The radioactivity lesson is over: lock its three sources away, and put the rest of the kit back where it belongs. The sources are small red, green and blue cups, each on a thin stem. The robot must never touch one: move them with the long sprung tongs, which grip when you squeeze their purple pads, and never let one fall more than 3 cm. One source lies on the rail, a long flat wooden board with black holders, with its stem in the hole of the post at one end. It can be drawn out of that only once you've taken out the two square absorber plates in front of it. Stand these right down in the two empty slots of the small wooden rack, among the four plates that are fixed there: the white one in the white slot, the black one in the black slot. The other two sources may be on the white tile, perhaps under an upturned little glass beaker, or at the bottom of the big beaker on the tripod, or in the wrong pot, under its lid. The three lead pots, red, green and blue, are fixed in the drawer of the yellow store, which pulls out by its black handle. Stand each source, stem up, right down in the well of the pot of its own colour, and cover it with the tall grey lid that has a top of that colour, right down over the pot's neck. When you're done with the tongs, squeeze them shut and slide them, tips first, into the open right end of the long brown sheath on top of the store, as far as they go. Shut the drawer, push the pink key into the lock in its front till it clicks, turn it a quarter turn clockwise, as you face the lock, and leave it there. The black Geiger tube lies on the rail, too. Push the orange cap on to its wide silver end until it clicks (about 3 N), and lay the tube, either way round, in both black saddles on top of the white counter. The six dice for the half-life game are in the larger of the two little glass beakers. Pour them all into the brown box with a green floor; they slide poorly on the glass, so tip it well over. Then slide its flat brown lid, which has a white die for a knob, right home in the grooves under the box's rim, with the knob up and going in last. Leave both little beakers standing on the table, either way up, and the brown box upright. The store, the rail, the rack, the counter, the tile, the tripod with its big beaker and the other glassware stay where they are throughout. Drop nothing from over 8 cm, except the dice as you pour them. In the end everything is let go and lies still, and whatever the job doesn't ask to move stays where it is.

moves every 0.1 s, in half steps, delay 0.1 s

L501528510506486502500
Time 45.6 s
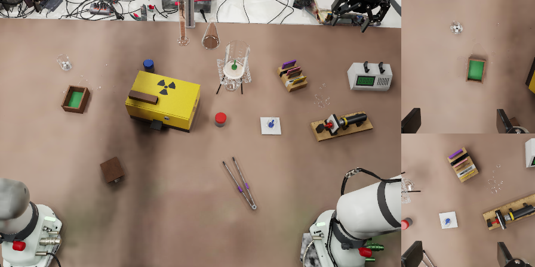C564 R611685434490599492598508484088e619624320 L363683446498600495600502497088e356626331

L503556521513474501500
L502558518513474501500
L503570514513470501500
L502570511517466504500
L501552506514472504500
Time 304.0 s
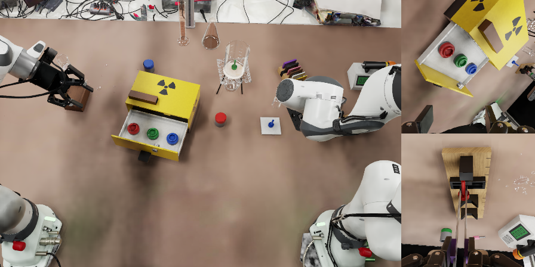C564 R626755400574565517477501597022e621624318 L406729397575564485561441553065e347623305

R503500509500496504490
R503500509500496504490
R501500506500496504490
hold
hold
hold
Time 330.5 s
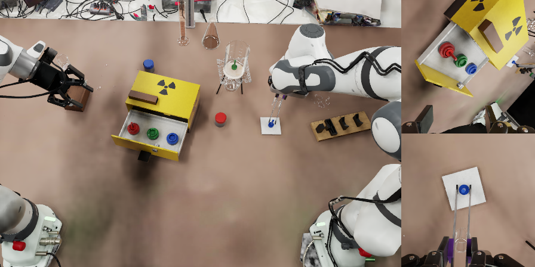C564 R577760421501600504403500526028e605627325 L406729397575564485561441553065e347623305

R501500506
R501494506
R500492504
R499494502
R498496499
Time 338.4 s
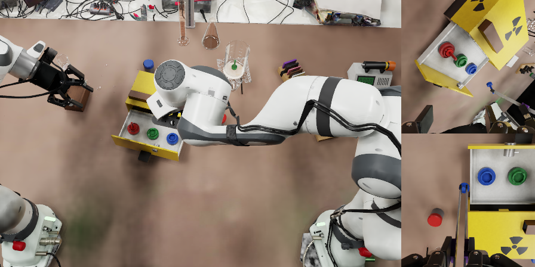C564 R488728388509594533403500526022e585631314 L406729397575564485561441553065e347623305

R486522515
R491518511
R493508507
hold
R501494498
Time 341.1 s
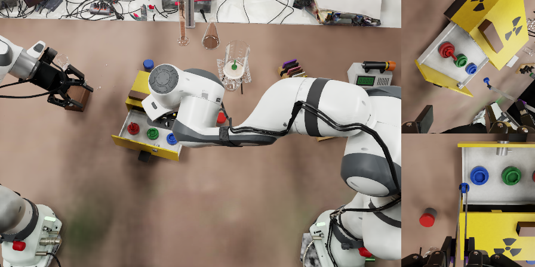C564 R483731390508593535403499525022e581633316 L406729397575564485561441553065e347623305

R449528512501502498490
R454526508
R458524506
R466522502
R471524500
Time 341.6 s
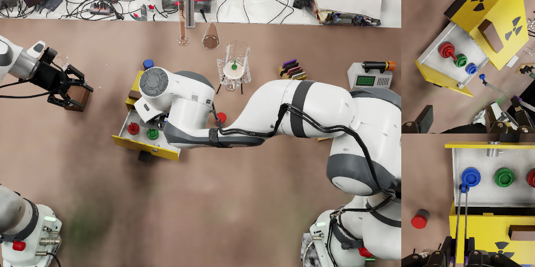C564 R478734390509593536403499525022e576636317 L406729397575564485561441553065e347623305

R475526498
R477522499
R477518502
R479514503
R478512505
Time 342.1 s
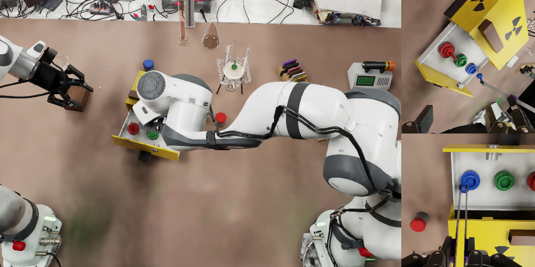C564 R477736389509593536403500525022e575638317 L406729397575564485561441553065e347623305

R480512506
R485510505
R491506503
hold
hold
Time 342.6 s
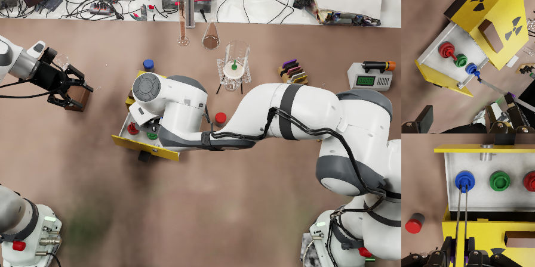C564 R474738390509593536403500525022e572639318 L406729397575564485561441553065e347623305

R504496498
R505496496
R505498496
R505498496
R505498496
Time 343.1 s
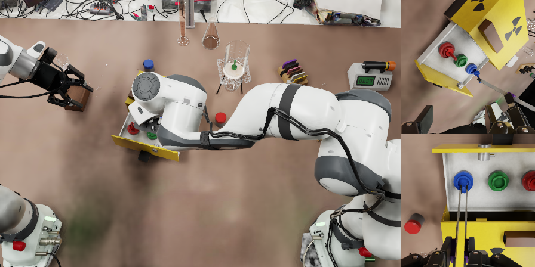C564 R474738390509593536403499526022e572640318 L406729397575564485561441553065e347623305

R507498497
R507498497
R506498499
R507498497
R505498496
R505498496
R505498496
R504500498
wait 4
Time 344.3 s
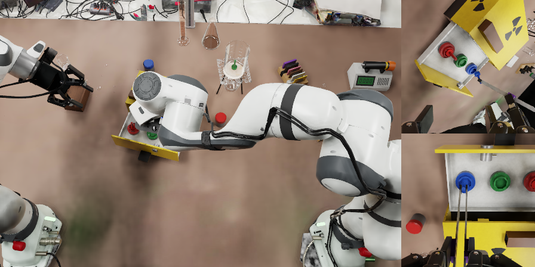C564 R475738390509593536403500526022e572639318 L406729397575564485561441553065e347623305

hold
R497506501
R498512499
R498516499
R496520500
R492518497
R489516495
R488514497
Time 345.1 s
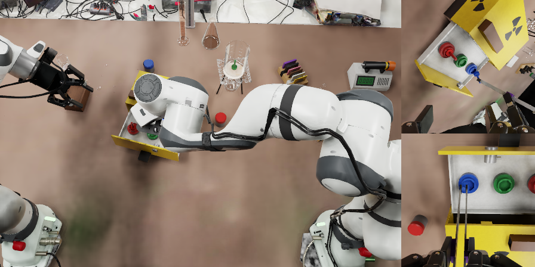C564 R476740389510593535403501525022e572639318 L406729397575564485561441553065e347623305

R487510499
R486508503
R488508504
R488508504
R488508504
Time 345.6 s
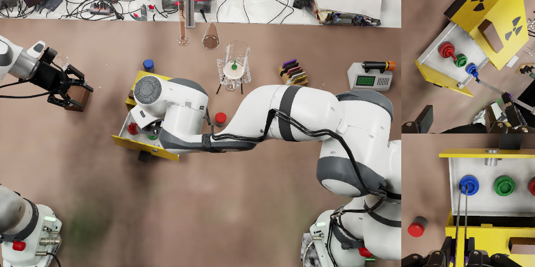C564 R476740388510593535403501525022e572639317 L406729397575564485561441553065e347623305

R490510505
R492512505
R494514506
R497514505
R497516505
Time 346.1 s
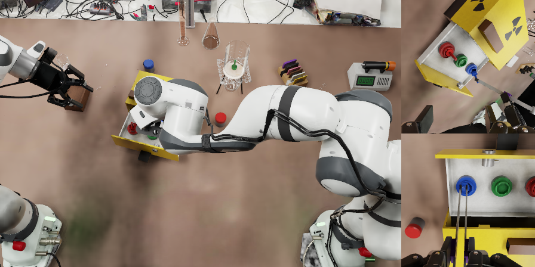C564 R475741388509593535403500525022e572639317 L406729397575564485561441553065e347623305

R496518507
R496518507
R496518507
R497518505
R497518505
R497518505
R497518505
R497518505
R497516505
R497516505
R497516505
R498516506
R498514506
R501512506
R502510504
R504508505
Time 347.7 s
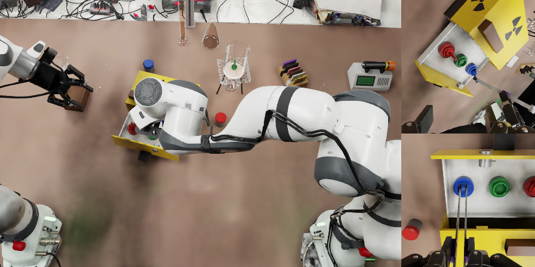C564 R474742389508593535403499526022e571640318 L406729397575564485561441553065e347623305

hold
R500490500
R500486500
R500486500
R501488506496500502490
R503490509493500503490
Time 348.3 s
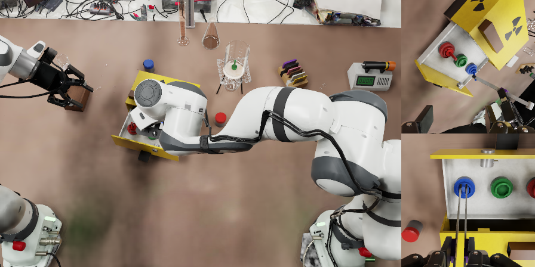C564 R474744389509593535403499526022e571641318 L406729397575564485561441553065e347623305

R504494512489500502490
R504496512485498505490
R503498514483498504490
R503498514482496505490
R501502513483496504490
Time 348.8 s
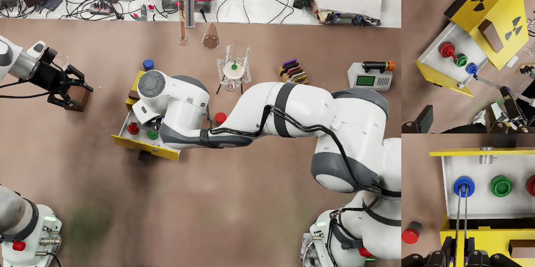C564 R475744391507595531404499527022e571641320 L406729397575564485561441553065e347623305

R501504513483496504490
R501506510483496504490
R499508509482496502490
R497510508482496502490
R497512508482496502490
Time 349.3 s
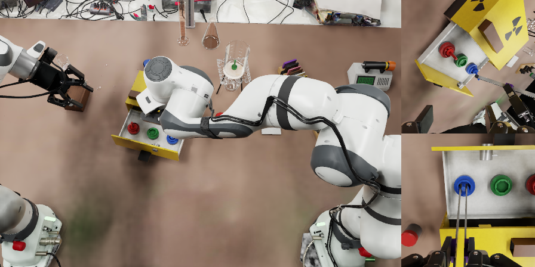C564 R476744394505597523404498527022e572641323 L406729397575564485561441553065e347623305

R497512508482496502490
R497514508482496502490
R497514508482496502490
R497516508482496502490
R497516508482496502490
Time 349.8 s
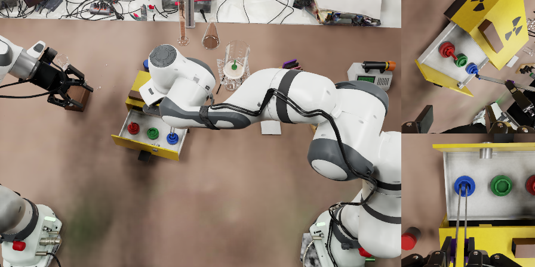C564 R477745397503599516404498527022e572642326 L406729397575564485561441553065e347623305

R497516508482496502490
R497516508482496502490
R497516508481496504490
R497518508481496504490
R497518508481496504490
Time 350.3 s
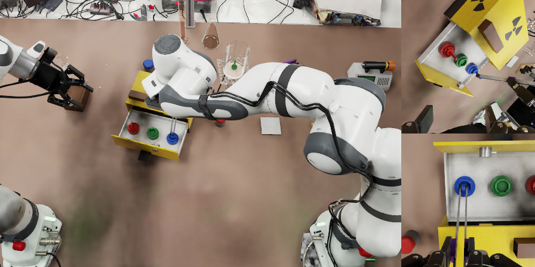C564 R478746400501600508404499527022e572644329 L406729397575564485561441553065e347623305

R496516502486496503490
R494514498489496502490
R493512496493496500490
R493510493494496501490
R493510493494496501490
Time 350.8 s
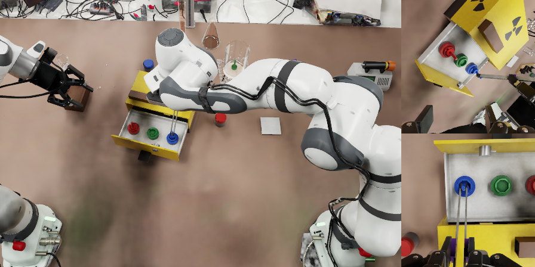C564 R478747401500600504404499528022e572645331 L406729397575564485561441553065e347623305

R493510493494496501490
R493510493494496501490
R494508494
R497504498
R498496499
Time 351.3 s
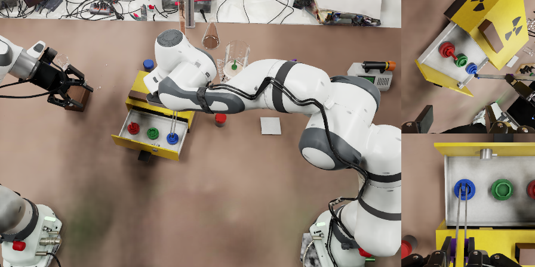C564 R477749400500600501403500526022e571646332 L406729397575564485561441553065e347623305

R498490499
R498490499
R499492497
R501494498
R504496498
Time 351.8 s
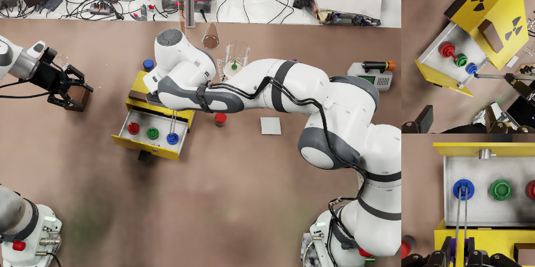C564 R477749400499600501403499526022e571647332 L406729397575564485561441553065e347623305

R504496498
R504496498
R504496498
R504496498
R504496498
R504496498
R503498499
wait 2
R503502499
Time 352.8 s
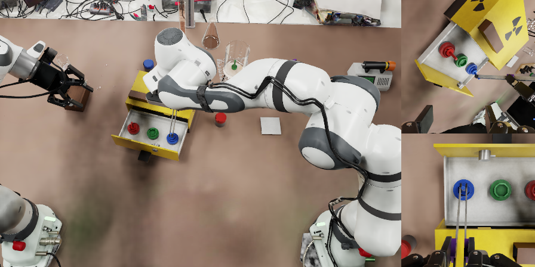C564 R477748400499600501403499526022e571646332 L406729397575564485561441553065e347623305

R503504499
R502506501
R501506503498500499490
R498508503
R497508505496500500490
R497510505
R496512507494500498490
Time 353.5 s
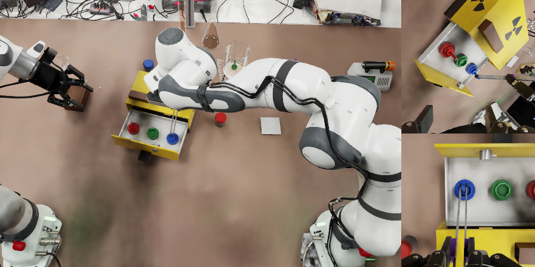C564 R477748400499600500404499526022e571646332 L406729397575564485561441553065e347623305

R495512508494498498490
R493514507494498498490
R493514507495498497490
R491514506495498497490
R491514506496498495490
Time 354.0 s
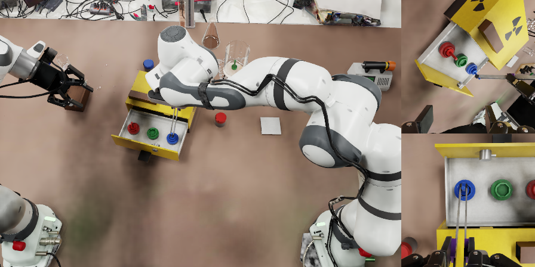C564 R478748401498600498404499527022e571647333 L406729397575564485561441553065e347623305

R491512506
R491512506
R492512505
R492512505
R493510503
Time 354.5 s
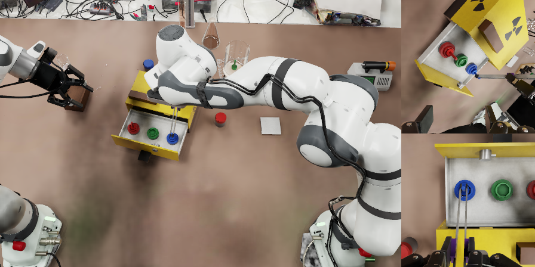C564 R477749401500600497404500527022e570648334 L406729397575564485561441553065e347623305

R496506502
hold
hold
hold
hold
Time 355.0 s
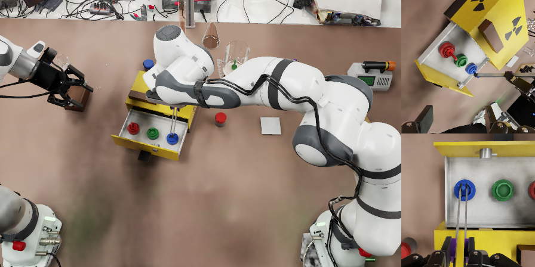C564 R477750401501600496403502526022e569650335 L406729397575564485561441553065e347623305

R499498502502500501514
R499498502502500501506
R499498502502500501506
hold
hold
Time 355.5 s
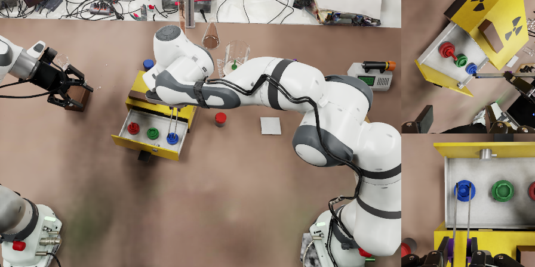C564 R477750401501600496403502526028e569650335 L406729397575564485561441553065e347623305

hold
hold
hold
hold
hold
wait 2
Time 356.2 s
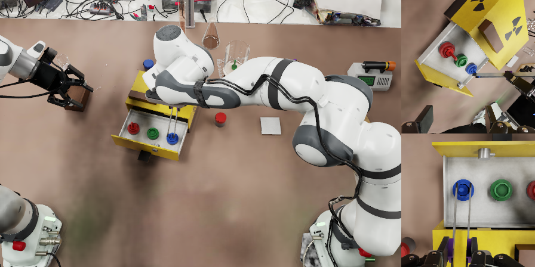C564 R476750402500600497403501526028e569649335 L406729397575564485561441553065e347623305

R503474499
R504448498
R513412506503498499500
R520384513504498498500
R547378538512494496500
R569384559519492493500
R585396574523490491500
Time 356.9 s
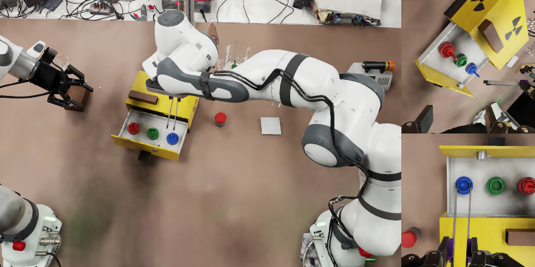C564 R478734405499600500403498525028e573645333 L406729397575564485561441553065e347623305

R595406578524488489500
R599412576524488489500
R600414574525488490500
R599414571524488492500
R598414573526488493500
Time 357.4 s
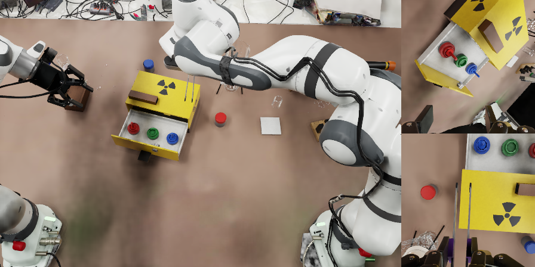C564 R493716421502599516402499518028e581638330 L406729397575564485561441553065e347623305

R596416576528488494500
R596420579528488494500
R589434572527488496500
R582446565524488496500
R575458558522490495500
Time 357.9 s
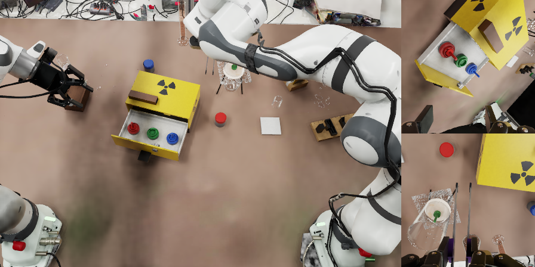C564 R510701437502594533401499511028e590633327 L406729397575564485561441553065e347623305

R571466556522490495500
R572472558522490495500
R571474560523488498500
R574484562523488498500
R577492562524490496500
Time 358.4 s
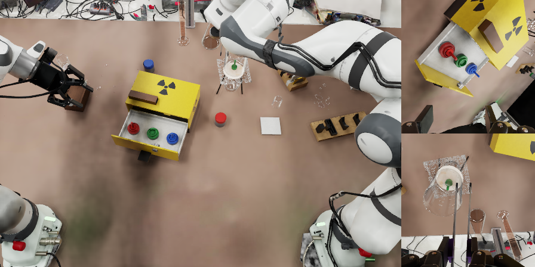C564 R522695450501589546400498505028e596630326 L406729397575564485561441553065e347623305

R571498553521490497500
R550530533514492497500
R531558515509494497500
R515552503505496496500
R506556499
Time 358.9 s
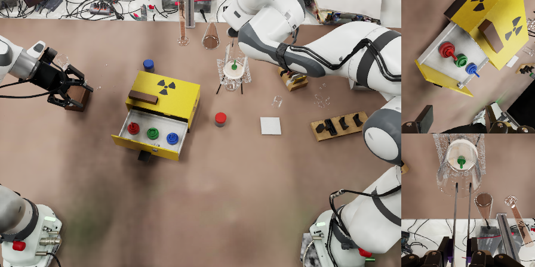C564 R532700458499584554400499500028e600629325 L406729397575564485561441553065e347623305

R502552501
R501552506
R502540508
R501536510
R500530512
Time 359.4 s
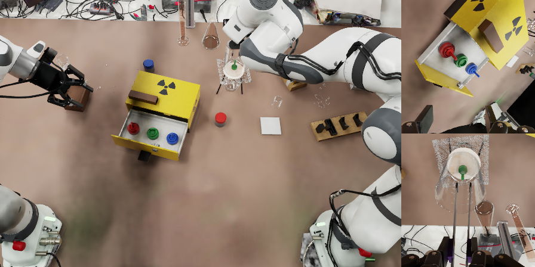C564 R533710457498584554400499498028e599629326 L406729397575564485561441553065e347623305

R499528513
R499526513
R500524514
R500522514
R500520514
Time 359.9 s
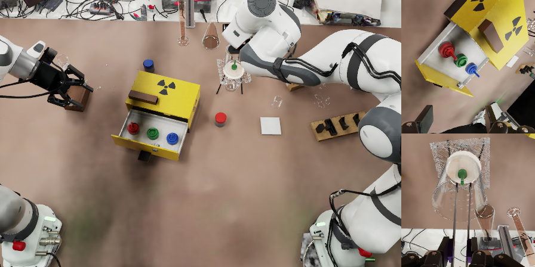C564 R533715457498584554400499498028e598629327 L406729397575564485561441553065e347623305

R499520513
R499514513
R500508512
R501504513
R501502513
